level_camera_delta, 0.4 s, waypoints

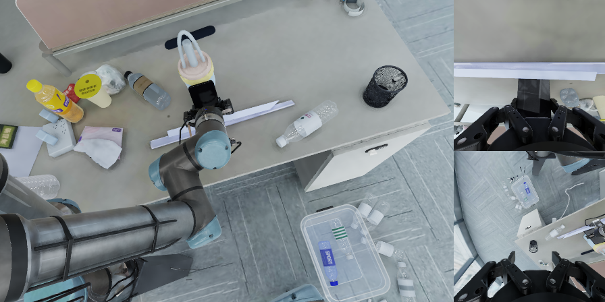R 302 354 72, 15 87 47, -96 2 28, 88. L -151 702 416, -20 63 75, -97 0 -26, 78. Camera 788, -12 93 34, 99 13 0

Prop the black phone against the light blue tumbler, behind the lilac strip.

L500502500498500500460
